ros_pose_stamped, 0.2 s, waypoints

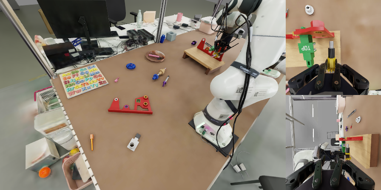R 163 -48 282, 99 -15 -3, -2 1 -100, 46. L 300 -15 176, -6 0 -100, -99 15 6, 29. Camera 4 1086 669, 47 -45 -76, -62 -78 7
right_pose: {position: {x: 0.1635, y: -0.0485, z: 0.2822}, orientation: {x: -0.465, y: 0.545, z: -0.529, w: 0.456}}
right_gripper: {position: 0.0464}
left_pose: {position: {x: 0.3003, y: -0.0153, z: 0.1758}, orientation: {x: 0.652, y: -0.757, z: -0.018, w: 0.024}}
left_gripper: {position: 0.0290}

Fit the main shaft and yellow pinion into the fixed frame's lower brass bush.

right_pose: {position: {x: 0.1621, y: -0.0429, z: 0.2344}, orientation: {x: -0.467, y: 0.551, z: -0.516, w: 0.459}}
right_gripper: {position: 0.0458}
left_pose: {position: {x: 0.3004, y: -0.0152, z: 0.1759}, orientation: {x: 0.653, y: -0.757, z: -0.018, w: 0.023}}
left_gripper: {position: 0.0000}
